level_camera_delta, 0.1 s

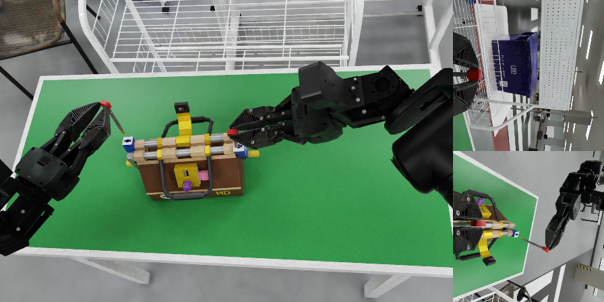R -82 621 319, -90 43 7, -1 -19 98, 8. L -324 606 375, 50 10 86, 87 -6 -49, 17. Camera 915, -15 90 41, 99 16 0

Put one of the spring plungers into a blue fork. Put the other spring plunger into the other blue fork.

R500500500500500500492 L503508499498499499483
